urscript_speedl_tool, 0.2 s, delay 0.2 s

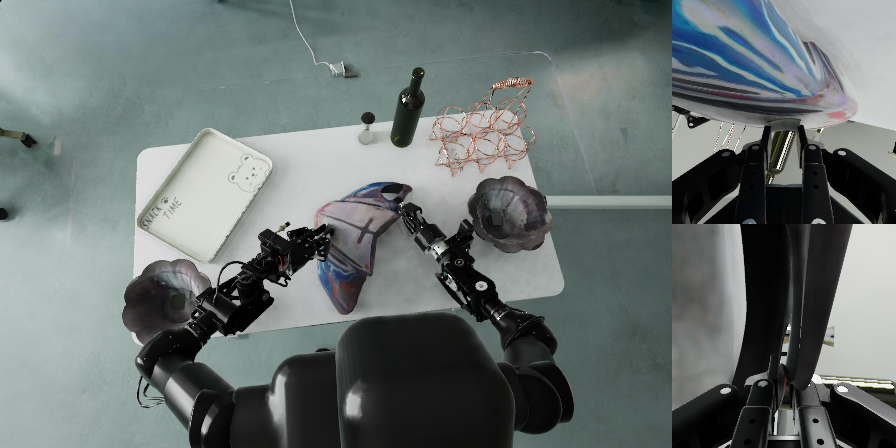R 164 1100 420, -53 20 82, -8 -98 18, 10. L -38 1072 329, 65 41 64, -76 34 55, 26. Camera 1166, -1 95 31, 100 1 0

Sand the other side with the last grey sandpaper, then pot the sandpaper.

speedl(in_tool([-0.002, 0.000, 0.000, 0.00, 0.00, 0.00]), a=5) # right
rq_move(255) # right
speedl(in_tool([-0.002, -0.036, 0.004, 0.00, 0.07, 0.11]), a=5) # left
rq_move(255) # left
